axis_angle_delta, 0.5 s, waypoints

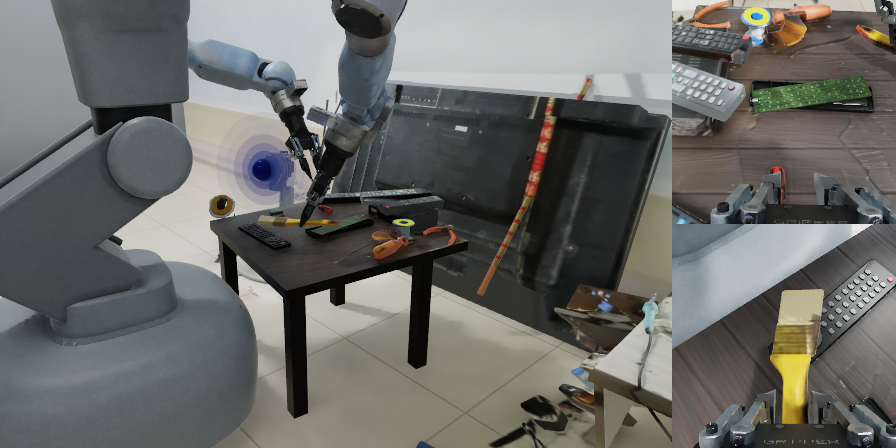R 314 -87 64, -35 26 -90, 60 80 0, 29. L 462 120 102, 3 -62 -79, -100 -3 -1, 29. Camera -199 -1060 448, 49 80 -34, 85 -52 0

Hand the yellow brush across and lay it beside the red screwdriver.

right position: 3.1 5.3 -0.1; rotation: 0.02 0.00 -1.00 17.3; gripper: 1.4
left position: -2.7 1.4 -0.1; rotation: 0.18 -0.01 -0.98 10.0; gripper: 3.2
